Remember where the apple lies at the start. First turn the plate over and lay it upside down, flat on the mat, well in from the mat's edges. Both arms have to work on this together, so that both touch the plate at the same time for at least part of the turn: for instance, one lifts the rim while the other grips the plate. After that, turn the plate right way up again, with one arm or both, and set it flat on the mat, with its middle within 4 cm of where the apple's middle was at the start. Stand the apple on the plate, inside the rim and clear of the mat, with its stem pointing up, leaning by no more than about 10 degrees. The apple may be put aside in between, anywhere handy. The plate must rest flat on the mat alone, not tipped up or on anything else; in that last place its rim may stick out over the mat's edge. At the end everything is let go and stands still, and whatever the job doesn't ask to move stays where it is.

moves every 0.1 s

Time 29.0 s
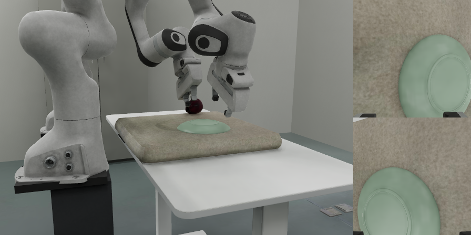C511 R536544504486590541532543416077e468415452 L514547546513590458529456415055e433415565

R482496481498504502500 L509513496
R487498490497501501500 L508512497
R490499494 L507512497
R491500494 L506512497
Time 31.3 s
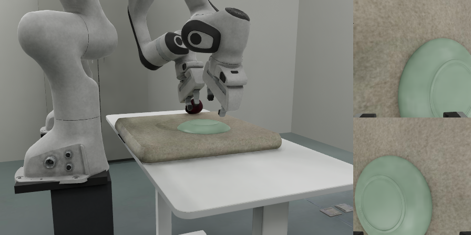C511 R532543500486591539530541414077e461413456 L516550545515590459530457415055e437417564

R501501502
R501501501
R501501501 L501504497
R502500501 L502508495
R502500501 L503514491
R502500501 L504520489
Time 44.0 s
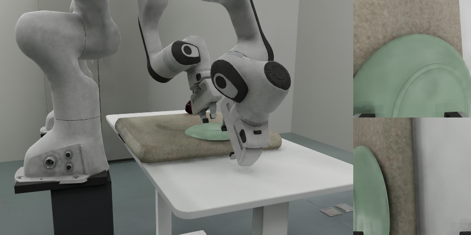C511 R538564475474570567519571433077e488430425 L529557514518590460529457415056e451427552

L504512471498500504500
L503512474498500504500
L502512476499500504500
L502512478499500504500
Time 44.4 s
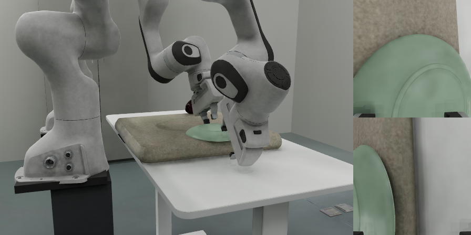C511 R538564475474570567519571433077e488430425 L530558512517590460529456415056e452427552

L502512479499500504500
L501512479499500504500
L501511480499500504500
L501511480499500504500
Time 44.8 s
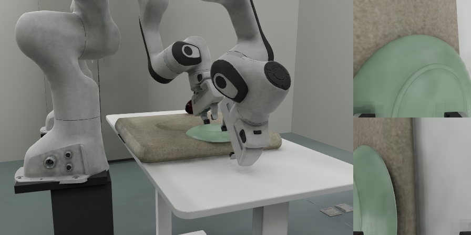C511 R538564475474570567519571433077e488430425 L530558512517590460529457415056e452427551

L501511480499500504500
L501511481499501504500
L501511481499501504500
L501511481499500504500
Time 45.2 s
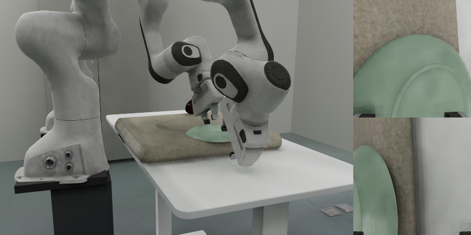C511 R538564475474570567519571433077e488430425 L530558512517590460528457414056e452427551

L501511482498500503500
L501511482498500503500
L500510483498500503500
L500510483498500503500
L500510483498500503500
L500510483498500503500
L500510483498500503500
L500510483498500503500
L500510483498500503500
L500510483498500503500
L500510483498500503500
L500510483498500503500
L502510478498500503500
L503510474498500503500
L503510474498500503500
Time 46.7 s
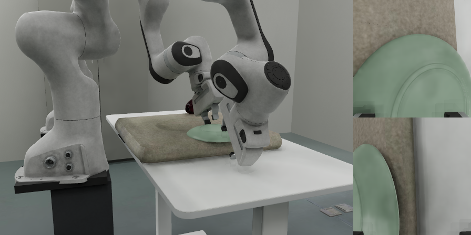C511 R538564475474570567519571433077e488430425 L530558511517590460528457414056e453428551

L504511472498500504500
L504512471498500504500
L504512472499499504500
L503512473499499504500
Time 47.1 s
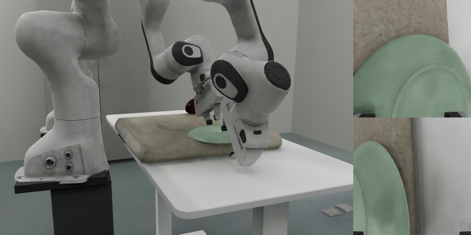C511 R538564475474570567519571433077e488430425 L531557507517590460528456415056e453428550

L503512474499499504500
L503512475499500503500
L502512477499500503500
L501512480499500503500
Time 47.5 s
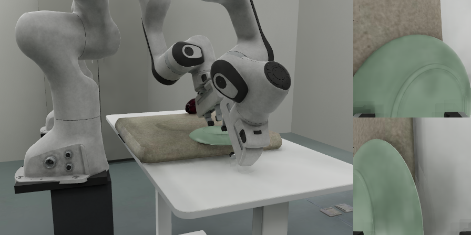C511 R538564475474570567519571433077e488430425 L532557504517590459528456415056e454429548

L501512483499499503500
L500511485499499503500
L500511486499499503500
L500510486499499503500
L500510486499499503500
L500510486499499503500
L500510486499499503500
L500510486499499503500
L500510486499499503500
L500510486499499503500
L500510486499499503500
L500510486499499503500
L500510486499499503500
L497502496499499503500
L494495505499499503500
R501502505501500499500 L488481522499499504500
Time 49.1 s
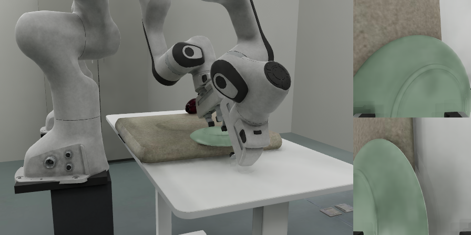C511 R538564475474570567519572433077e488430425 L533558503517590459528456415056e453429549

R503504510501499497500 L483468539499499504500
R502505519502499497500 L481460558498497510500
R501507527502499496500 L480454572498495515500
R497507534 L483457581496492524507
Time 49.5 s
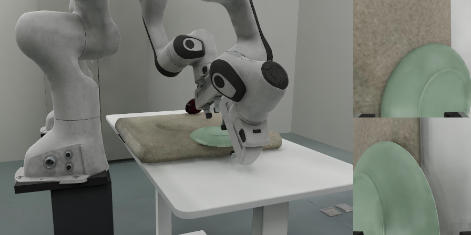C511 R538564478476570568522572434077e489430425 L531551516510590458533457416057e449424554

R494508537 L485463584496489530507
R495503529 L488470583496487534509
R498499520 L491476580496486536505
R501489512 L496479577496487537508
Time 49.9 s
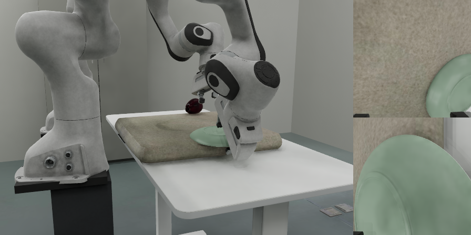C511 R536564485476569568523572435077e489429427 L528542539486587452554467423067e445421563

R502480507502500501500 L499481575496487537505
R501466510505500502500 L503485575497487538508
R499453512507500503500 L505489576497487538506
R497443516509499503500 L505497576498489534507
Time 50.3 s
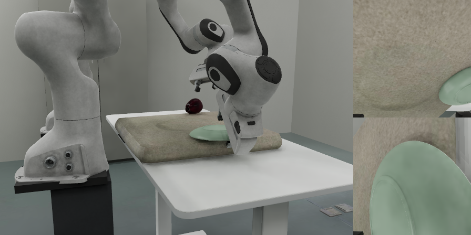C511 R537557486476565572521576439077e485427428 L528536560464575444572484432075e452425571

R494439518508499503500 L505502576498492530500
R491441521507498503500 L503512576500495521500
R488446524506498503500 L501518576500497515500
R486456524503498503490 L499522575501498509500
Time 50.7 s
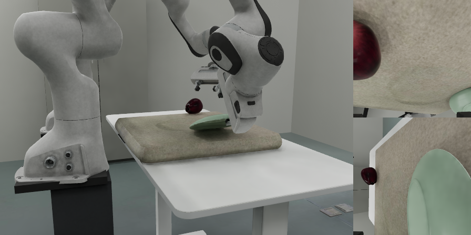C511 R537541491475557578520582446074e476420434 L529540582455566441578497437077e462435579

R486465522500498502490e468480541 L497522575500500506500
R487476518499498502481 L496518567499501504500
R488485515498499502490 L495514558499501503500
R491490513498499502475 L495506539499501503500
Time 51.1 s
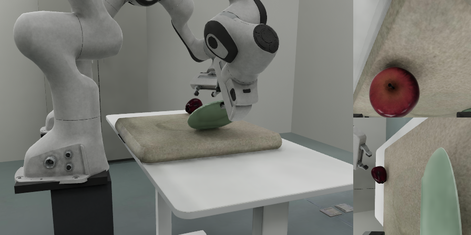C511 R534535495475557578520582447044e470416441 L529547599454566440579499438077e467442585

R493492512499499502491 L495500524499502503500
R494494512499499502474 L495496513499502503500
R496495511499499502492 L494494509499502503500
R497498508499499502473 L493493509499502502500
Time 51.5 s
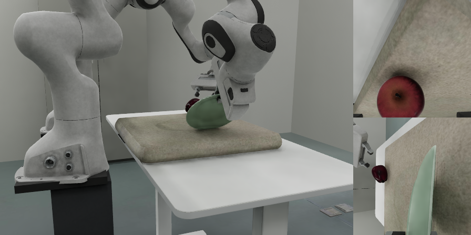C511 R533534497475557578520582447009e469415442 L530548602454565440578499438077e469444587

R499500505499499502490 L492494509499502502500
R499500504499499502492 L493495508
R500499504499499502492 L495496507
R500499504499499502492 L497498505
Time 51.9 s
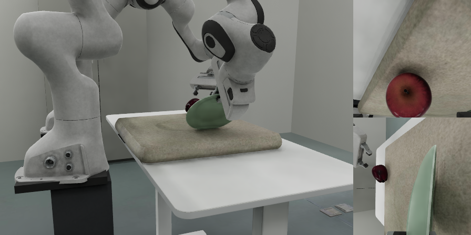C511 R533534497474557578520582447008e469415443 L528547604452564441578500437077e468444588

R500499504 L498499502
R500499504
R500499504 L500500497
R500499504 L500500497
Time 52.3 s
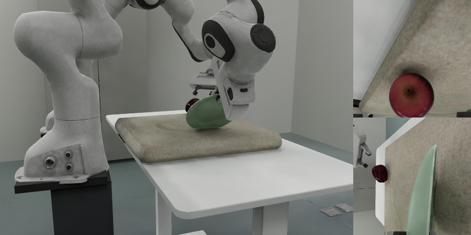C511 R533534497474557578519582447008e469415443 L528546604452564440578500437077e468444588

R500499504 L500500497
R500500504
R500500503
R499500502
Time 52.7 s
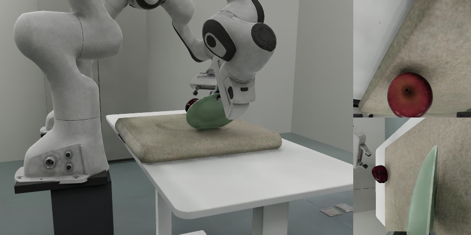C511 R533534498474557578518582446008e469415443 L528546604452564440577499437077e468445588

R498501501
R498501500
R498502500
R498502500
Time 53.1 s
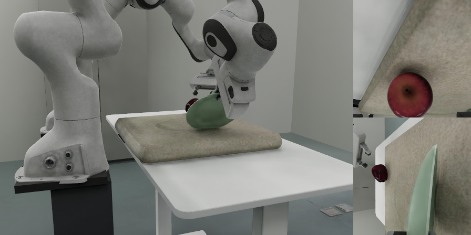C511 R533534498473557577519582446008e469415443 L528546604452564440577500437077e468444588

R499502500
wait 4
L496503496501498501500
L492507493501496501500
L487514487501495501500
L485517482502494500500
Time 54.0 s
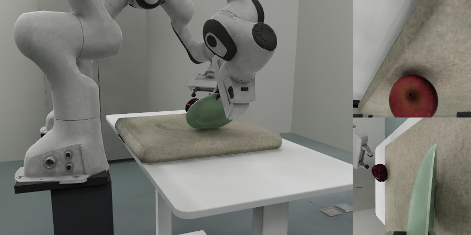C511 R533534498473557577519582446008e469415443 L525549603451564440578501437077e468444588

L488514481501494500500
L490511480501495499500
L493507481500495499500
L496506483500495499500
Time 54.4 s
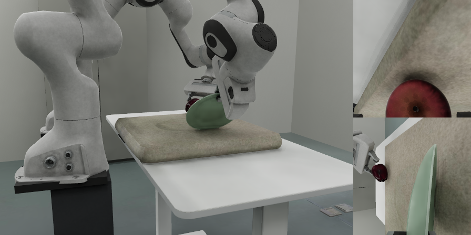C511 R533534498473557578519582446008e469415443 L521554599451564441578502438077e467443586

L497505485500495499500
L498505487500495499500
L500503489500495499500
L501502489499496499500
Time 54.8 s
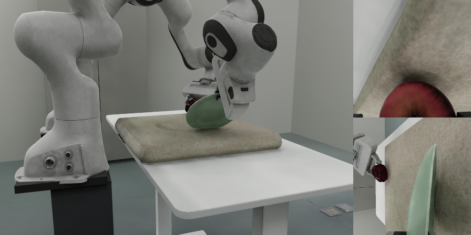C511 R533534498473557578519582446008e469415443 L520556596451564441579502438077e467442585

L500503489499496499500
L500504489499496498500
L501504490500496498500
L502502492500496498495
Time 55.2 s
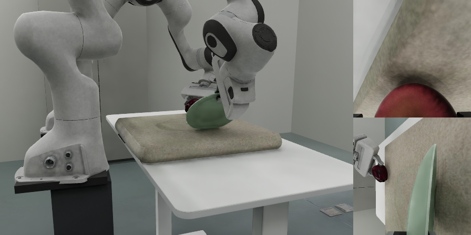C511 R533534498473557578519582446008e469415443 L518558595451564441579503438076e467442585

L503499493499496498495
L504498494499496498491
L504498495499496498491
L503498496500497499491
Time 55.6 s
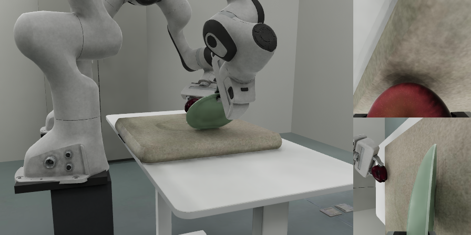C511 R533534498473557578518582446008e469415443 L519558594453564440580501439066e467441585

L503498497500497499491
L502499498500498500495
L501499499500499500495
L501499500500500501495
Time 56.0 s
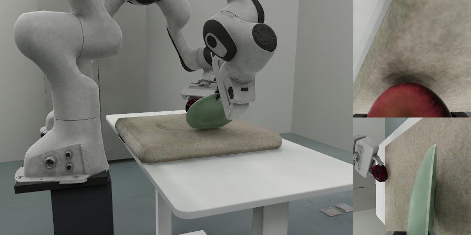C511 R533534498473557578518582446008e469415443 L519557593455564438581500441066e467441585

L500499500501500501506
hold
hold
hold
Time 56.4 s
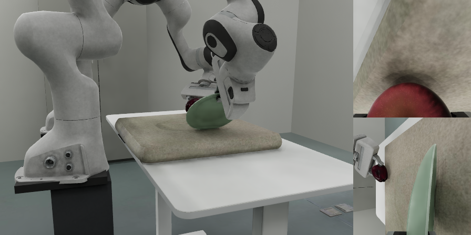C511 R533534498473557578518582446008e469415443 L519557593454565439581501441066e466441584

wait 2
R498493504497497498492 L499487504
R497485508495493498492 L499474506
R495476517490485495492 L498463511505500496500
R494467525485479492492 L496455514510501492500
